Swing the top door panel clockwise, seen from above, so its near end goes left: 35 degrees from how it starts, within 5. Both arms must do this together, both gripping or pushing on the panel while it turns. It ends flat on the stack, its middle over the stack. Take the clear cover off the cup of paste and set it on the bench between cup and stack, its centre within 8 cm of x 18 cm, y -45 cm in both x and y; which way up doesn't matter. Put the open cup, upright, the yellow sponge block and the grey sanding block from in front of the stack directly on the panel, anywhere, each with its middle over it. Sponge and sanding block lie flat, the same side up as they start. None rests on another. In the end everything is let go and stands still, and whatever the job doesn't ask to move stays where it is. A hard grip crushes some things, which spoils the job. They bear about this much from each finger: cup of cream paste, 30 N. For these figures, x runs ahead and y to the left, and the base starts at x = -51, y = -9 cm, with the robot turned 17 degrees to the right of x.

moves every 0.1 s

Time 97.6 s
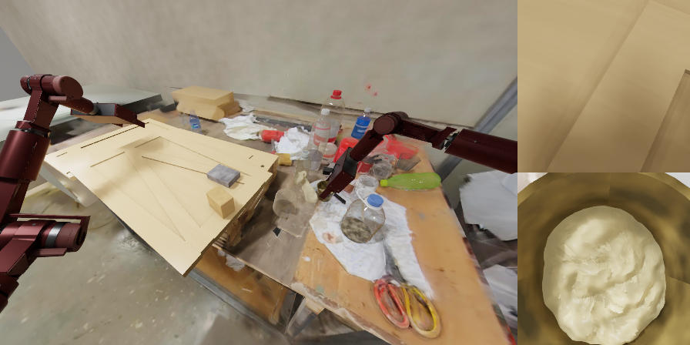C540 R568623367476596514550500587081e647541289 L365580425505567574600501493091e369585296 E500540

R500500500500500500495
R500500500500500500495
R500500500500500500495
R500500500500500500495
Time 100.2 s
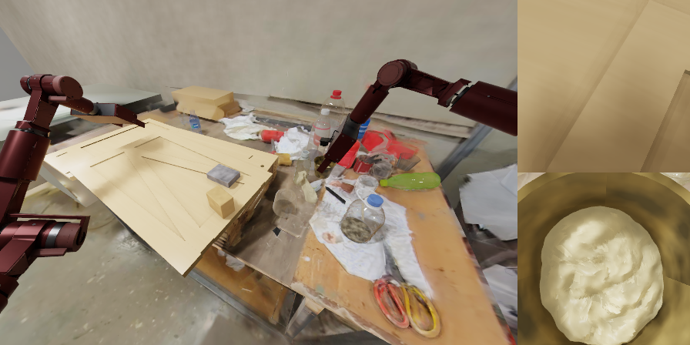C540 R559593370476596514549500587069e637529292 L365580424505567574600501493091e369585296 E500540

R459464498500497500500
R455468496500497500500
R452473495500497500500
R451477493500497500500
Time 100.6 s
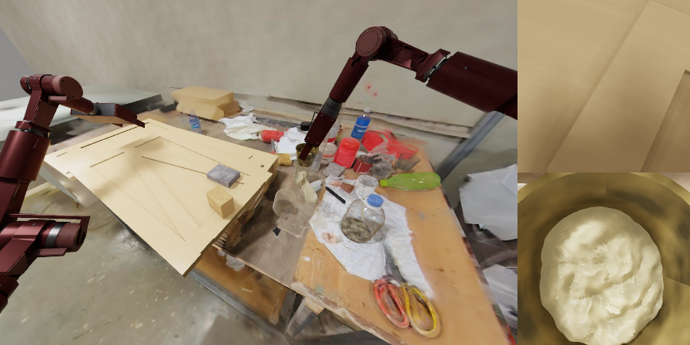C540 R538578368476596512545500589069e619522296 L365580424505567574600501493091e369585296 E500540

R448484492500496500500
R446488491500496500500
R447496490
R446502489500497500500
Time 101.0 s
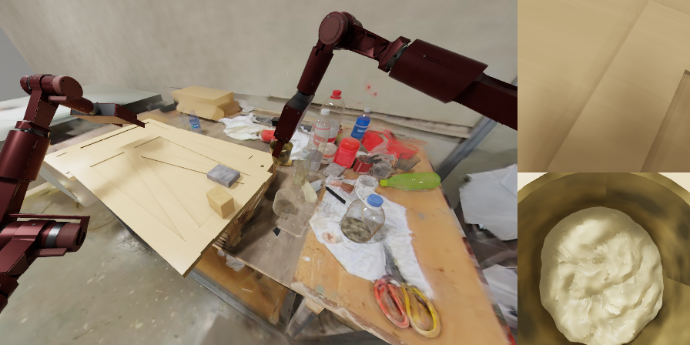C540 R515574364475596511541500591069e602520299 L364580424505567574600501493091e369585296 E500540

R450513489
R452522489
R467528492500499500500
R482530495
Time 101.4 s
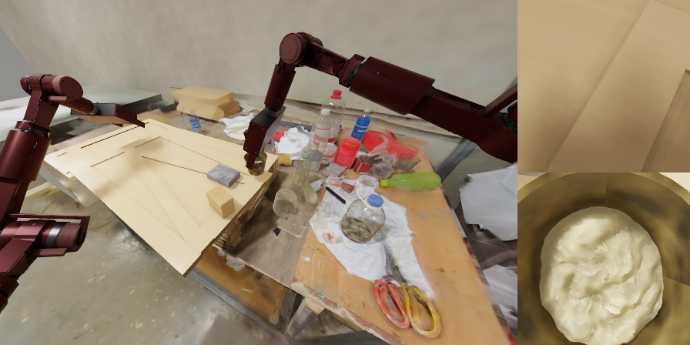C540 R497583360474596510538501592069e590524300 L364580424505567574600501493091e369585296 E500540

R494522499
R499515499
R500508500500500500524
R500502500500500500524
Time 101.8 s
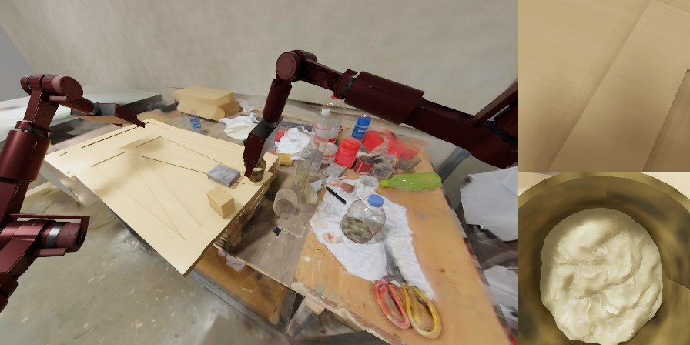C540 R497589361475596511539500592089e590526301 L365580424505567574600501493091e369585296 E500540

R500500500500500500507
hold
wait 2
R501487500
R502474500
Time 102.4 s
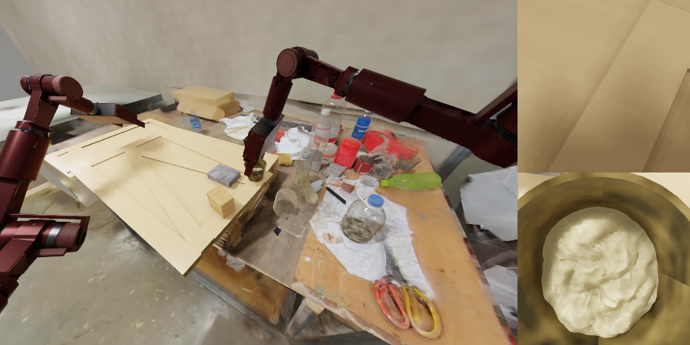C540 R498586361475596511539500592093e591525301 L365580424505567574600501493091e369585296 E500540

R512462498
R523456498
R541463496
R555472494
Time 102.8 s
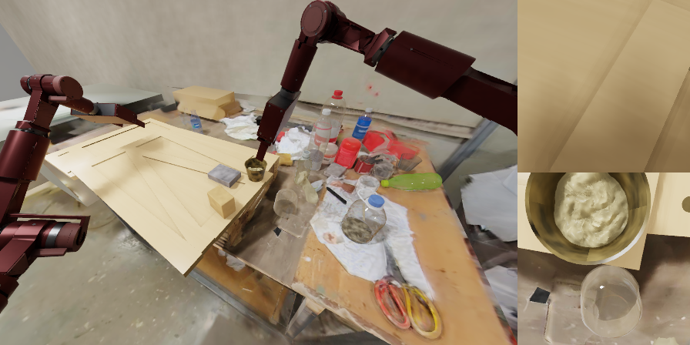C540 R510570359474596510539500592093e599518297 L365580425505567574600501493091e369585296 E500540

R560482495
R561489496
R545494496
R531497498
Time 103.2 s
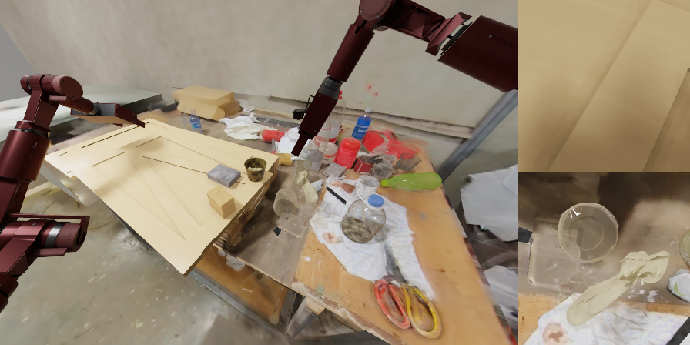C540 R531566357474596511540500592093e618516294 L365580425505567574600501493091e369585296 E500540

R516499499
R503499499
hold
hold
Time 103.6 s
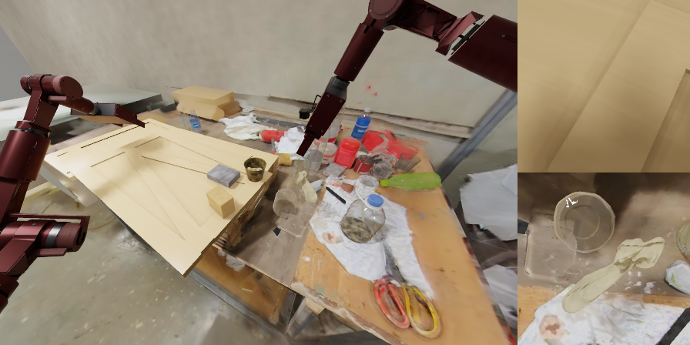C540 R535565357474596511540500592093e621516293 L365580425505567574600501493091e369585296 E500540

hold
hold
hold
hold
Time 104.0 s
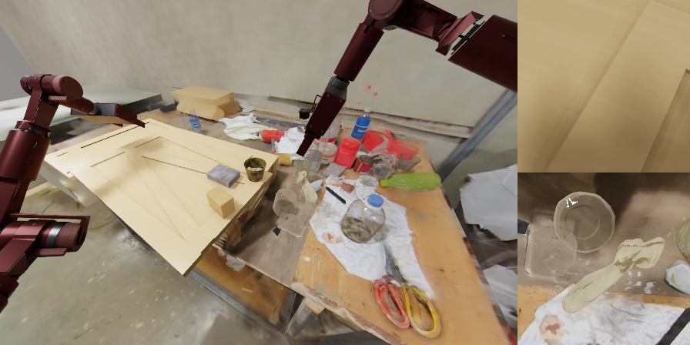C540 R535565357474596511540500592093e621516293 L365580425505567574600501493091e369585296 E500540

hold
hold
hold
hold
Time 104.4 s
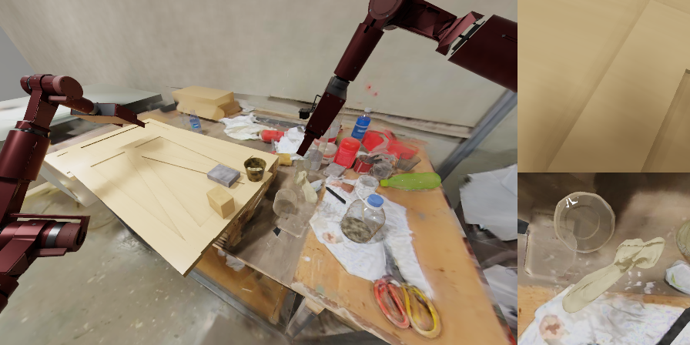C540 R535565357474596511540500592093e621516293 L365580425505567574600501493091e369585296 E500540

hold
hold
hold
hold
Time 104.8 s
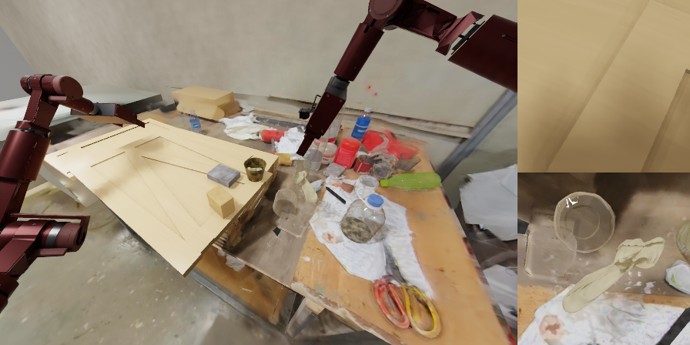C540 R535565357474596511540500592093e621516293 L365580425505567574600501493091e369585296 E500540

done
